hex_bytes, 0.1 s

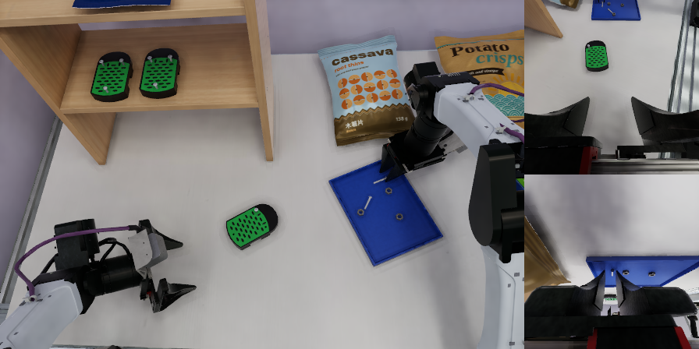R 201 834 425, -10 99 -4, 35 -1 -94, 20. L -210 794 227, 86 38 33, 36 -2 -93, 83. Camera 852, -7 88 46, 100 8 0

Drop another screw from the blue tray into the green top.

80181382A7D8801808C3D8008008008008008000C3
